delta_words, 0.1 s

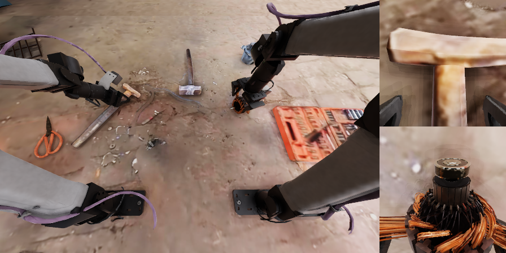R 226 396 282, -9 100 -2, 37 1 -93, 90. L -331 426 336, 31 83 47, 84 -1 -54, 71. Camera 448, 0 92 38, 100 0 0

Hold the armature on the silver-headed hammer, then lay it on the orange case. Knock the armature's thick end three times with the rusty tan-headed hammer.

R right 3 down 13 near 5 tipnear 1 L right 2 down 13 near 5 tipaway 0 close 1
